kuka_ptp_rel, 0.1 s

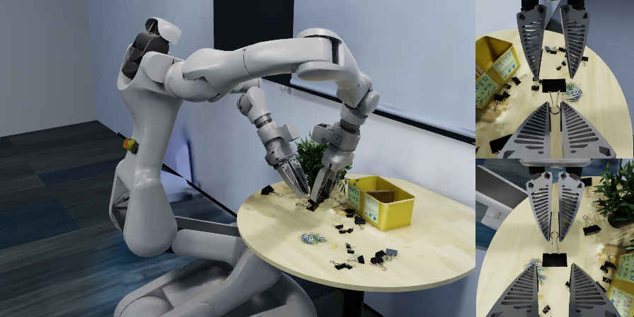R joints 60 -58 -149 -111 38 -7 57, 270 -193 133, -12 30 -95, 94 35 0, 62. L joints 13 45 70 -132 -87 59 22, 245 -124 117, 22 -61 -76, -94 -34 0, 19. Base. Camera -652 -1493 819, 41 84 -34, 90 -44 0

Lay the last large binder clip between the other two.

R: PTP_REL {A1 1.94, A2 -0.55, A3 -1.71, A4 -1.23, A5 -1.86, A6 -1.35, A7 -0.09}
R: GRIP(58.3)
L: PTP_REL {A1 0.42, A2 1.80, A3 -0.58, A4 -1.56, A5 -0.21, A6 -0.28, A7 0.07}
L: GRIP(5.9)
